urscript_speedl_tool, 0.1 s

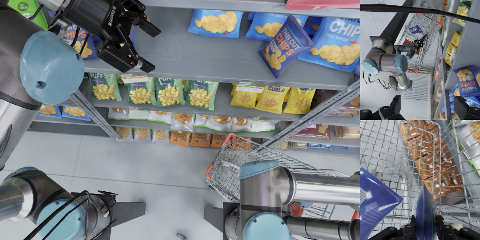R 523 1470 135, -14 89 43, 44 -33 83, 32. L -52 426 278, 68 72 -14, 9 10 99, 81. Camera 840, 0 95 31, 100 0 0

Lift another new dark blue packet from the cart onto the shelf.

speedl(in_tool([0.059, 0.085, -0.161, -0.03, 0.32, 0.36]), a=5) # right
rq_move(255) # right
speedl(in_tool([0.000, 0.000, 0.000, 0.00, 0.00, 0.00]), a=5) # left
rq_move(18) # left
